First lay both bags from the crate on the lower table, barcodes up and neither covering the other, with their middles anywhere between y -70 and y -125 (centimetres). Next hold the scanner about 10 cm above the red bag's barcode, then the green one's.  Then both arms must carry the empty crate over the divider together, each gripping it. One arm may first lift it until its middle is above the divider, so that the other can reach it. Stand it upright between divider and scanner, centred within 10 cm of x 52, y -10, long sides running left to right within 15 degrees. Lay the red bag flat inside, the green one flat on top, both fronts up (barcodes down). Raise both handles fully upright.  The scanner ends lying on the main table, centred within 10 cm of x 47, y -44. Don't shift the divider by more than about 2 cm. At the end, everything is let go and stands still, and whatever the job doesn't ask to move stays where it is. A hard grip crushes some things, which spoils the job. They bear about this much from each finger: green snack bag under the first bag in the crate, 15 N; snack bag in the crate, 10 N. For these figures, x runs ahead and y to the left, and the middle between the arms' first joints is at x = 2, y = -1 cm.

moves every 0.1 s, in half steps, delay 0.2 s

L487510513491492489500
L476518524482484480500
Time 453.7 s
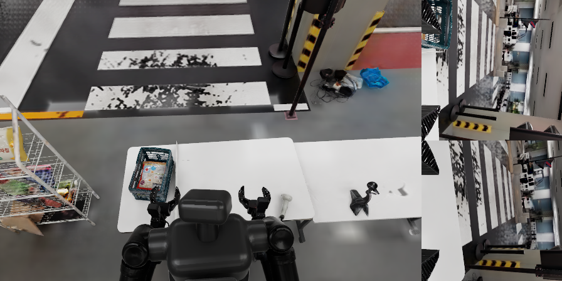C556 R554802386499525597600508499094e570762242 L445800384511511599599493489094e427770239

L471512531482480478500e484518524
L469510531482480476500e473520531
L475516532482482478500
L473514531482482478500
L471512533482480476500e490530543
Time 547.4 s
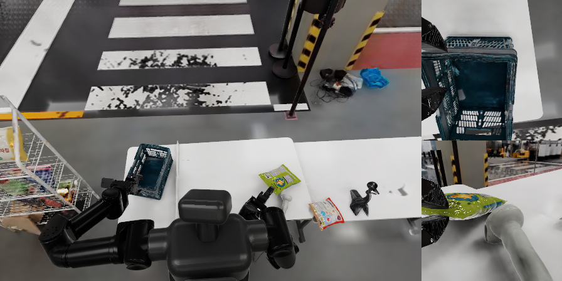C556 R594861404559545567473589464008e575790298 L400826395506588547516453587050e368732293

R500496502500500498506
hold
hold
R500500502500500500506
hold
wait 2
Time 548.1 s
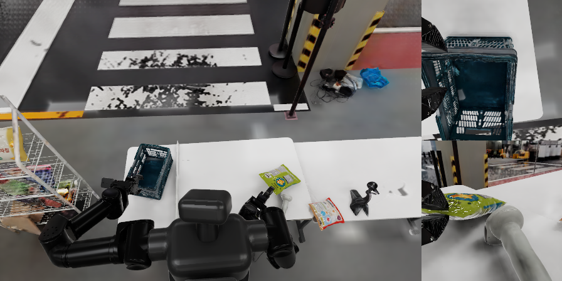C556 R594861404559545567473589464004e575790299 L400826395506588547516453587050e368732293

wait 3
R502494500500500500506
R504488502
R506484503
R508484503
R508484503
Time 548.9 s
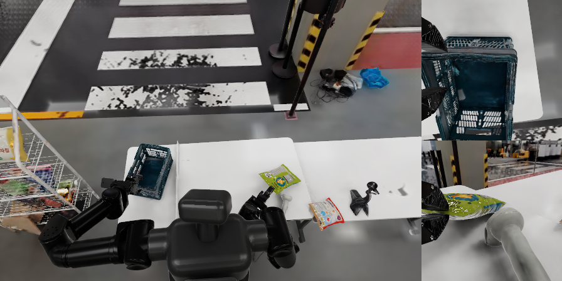C556 R595859404559545567473589464003e576790299 L400826395506588547516453587050e368732293

R508484503
R508484503
R508484503
R508482503
R508478505
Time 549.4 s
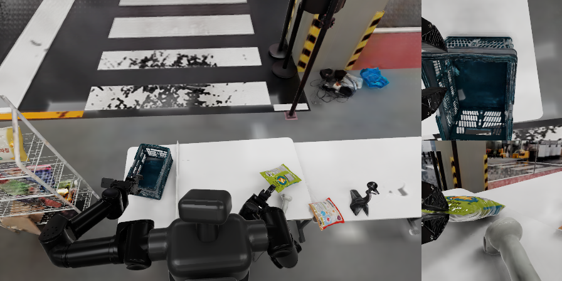C556 R596856405559545567473589464002e578789299 L400826395506588547516453587050e368732293

R508476505
R510474505502500500506
R506482505
R504490500
R504498498
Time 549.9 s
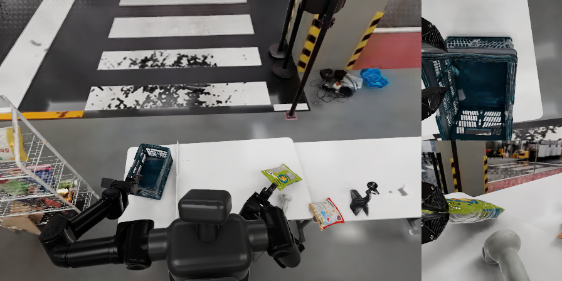C556 R597851406559545567472589464002e581788299 L400826395506588547516453587050e368732293

R504498498
hold
hold
hold
hold
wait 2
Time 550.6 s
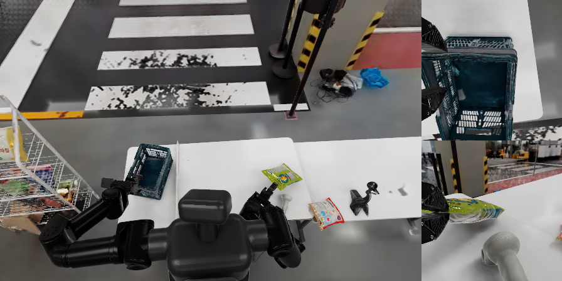C556 R598851406559545567473589465002e582788299 L400826395506588547516453587050e368732293

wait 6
R522500506
R545498512500504500500
R561498512500506500500
R559500514502506502500
R563500512502506502500e508496501
R563502508500506502500
R566506503498508504500
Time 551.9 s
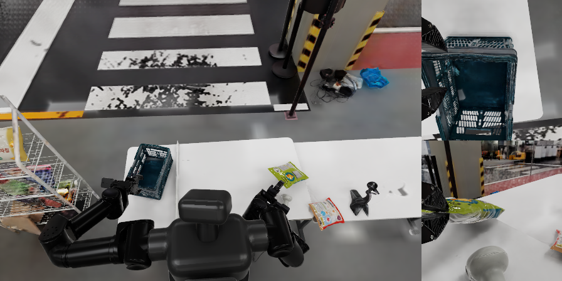C556 R612850410561544566470590467002e586786300 L400826395506588547516453587050e368732293

R568508501498508504500
R572506499498508504500
R573508495496506504500
R575510493494506503500
R575514489493506505500
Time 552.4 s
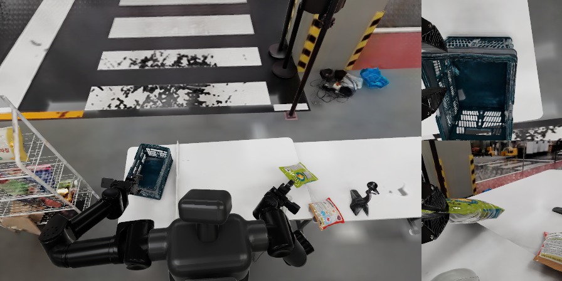C556 R627851411563547562466588467002e590784301 L400826395506588547516453587050e368732293

R571514489495506506500e512494499
R570512487496506504500e508496499
R564518482495506506500
R562520484495504506500
R558520484496504504500
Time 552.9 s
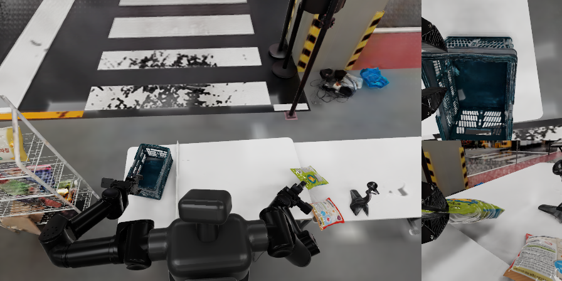C556 R644854409563553557461585465002e595782301 L400826395506588547516453587050e368732293

R550522483496504504500
R527514489
R513516493
R503526494
R497532492
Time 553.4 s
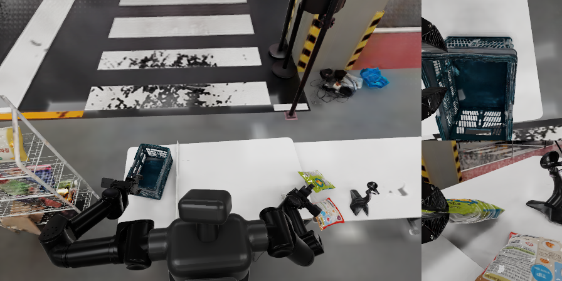C556 R654857406563555555459584464002e597780302 L400826395506588547516453587050e368732293

R491532493
R488530495
R490522495
R492520495
R490520495
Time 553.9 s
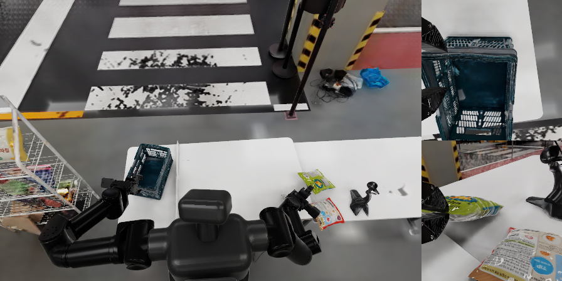C556 R654862405563554555459584464002e595781303 L400826395506588547516453587050e368732293

R490522495
R490524495
R490520495
R492516495
R492512497
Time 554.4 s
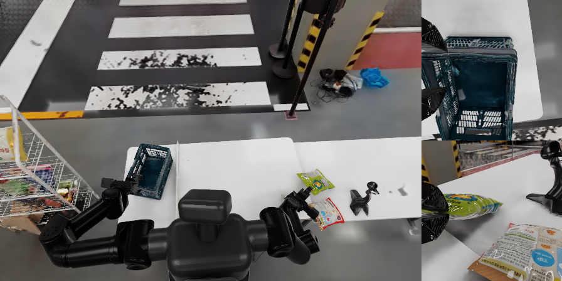C556 R653865405563554555459584464002e594782304 L400826395506588547516453587050e368732293

R492510497
R492508497
R494508497
R494508497
R494506497
R496506498
R498504498
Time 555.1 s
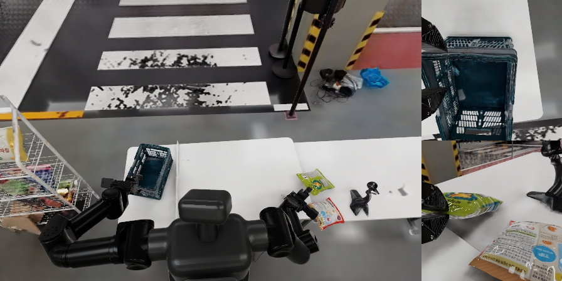C556 R652866405563555555459584464002e594782304 L400826395506588547516453587050e368732293

hold
hold
hold
R502504500498500500514
R502508502498500500514
R505512507495500506531
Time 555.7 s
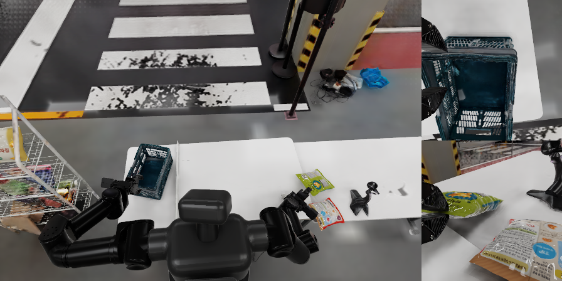C556 R652867404563556554458583463004e594782305 L400826395506588547516453587050e368732293

R507516509491500513525
R513514511487500513517
R515514514487500513506
R511516513489498513500
R511514509489500513500
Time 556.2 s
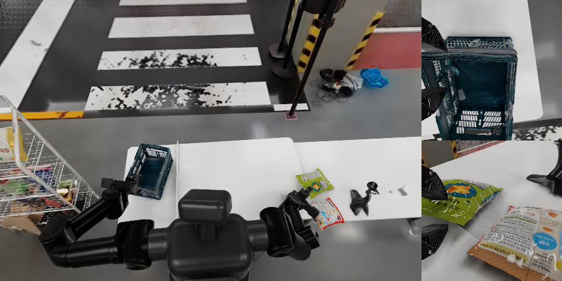C556 R652873405556568548449573455035e596781309 L400826395506588547516453587050e368732293

R498508496489500511500
R487496491491500509500
R478486482491498507500
R476476480493496505500
R478436480494490495505
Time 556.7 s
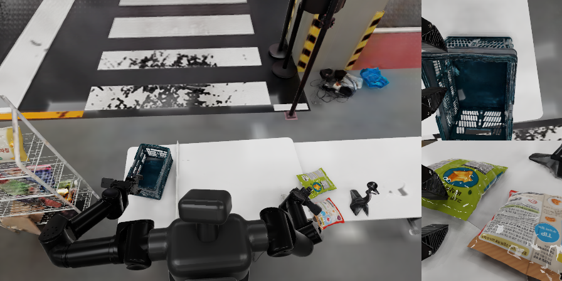C556 R650875403548578540441562448035e600777310 L400826395506588547516453587050e368732293

R480402482495484487505
R477384486496480483500
R474388483495480485500e541460450
R472408483493478485500e536462457
R474428481493478485500
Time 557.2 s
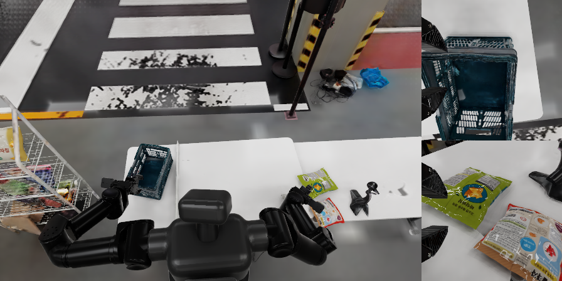C556 R644854397549577541454563438039e609770299 L400826395506588547516453587050e368732293

R474448481491474485522
R472464481489470485522
R472476477487468485517
R470482479488468483507
R470488479488466483500
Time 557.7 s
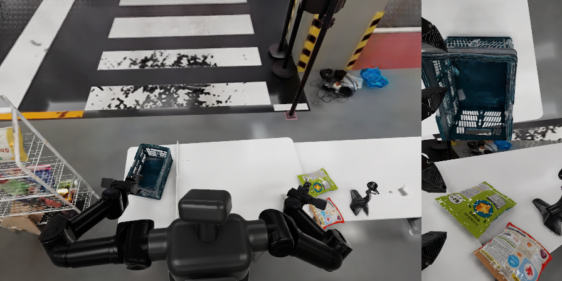C556 R638841392548574546478561424060e618759293 L400826395506588547516453587050e368732293

R470494477487466485500
R470496479487466485500
R470498479487466485500
R470498479487466485500
R470500479485466484500e515462508
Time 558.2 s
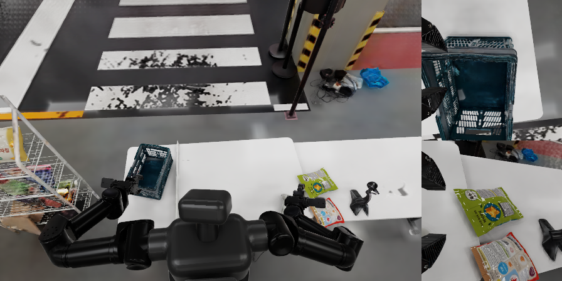C556 R630840387544573552512552416061e625746294 L400826395506588547516453587050e368732293

R468500479485466484500e513464511
R470500477487466485500
R468500479487464485500
R468502477485466484500
R468502479485466484500
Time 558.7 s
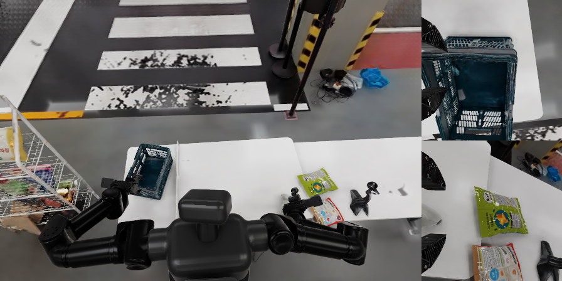C556 R623839382539574555541539418061e629736298 L400826395506588547516453587050e368732293

R466502479487466485500
R468502477487464485500
R468502475485466486500
R466500479485466486500
R466502479487466485500
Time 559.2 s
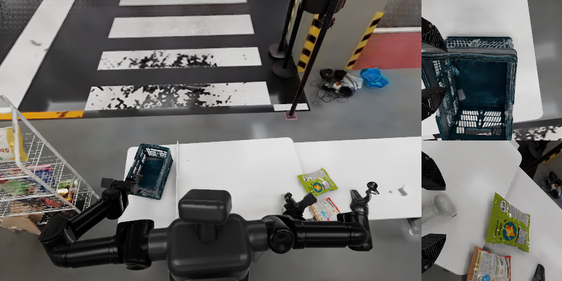C556 R616840376533575557568522430061e631728307 L400826395506588547516453587050e368732293

R479502486493478491500
R483502486493482493500e497482532
R479498490491478491500
R475500489491478491500
R484500494496486496500
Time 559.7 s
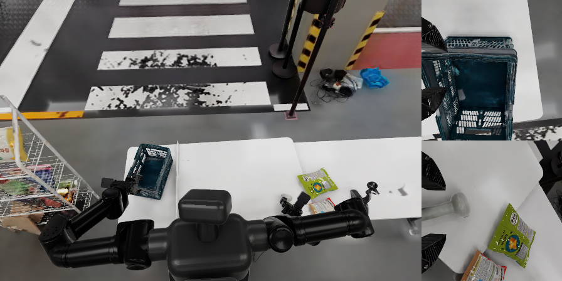C556 R611840372529577556583509445061e630722316 L400826395506588547516453587050e368732293

R487500493496490498500
R484498494496486496500
R482498494494484495500
R483502488495484493500
R483500492495486493500e497496508
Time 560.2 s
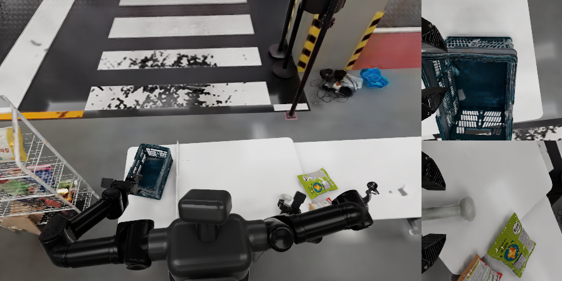C556 R608840370526579556590502456061e629719321 L400826395506588547516453587050e368732293

R490500495496492498500
R493496505
R493498505
R494498503
R494498503
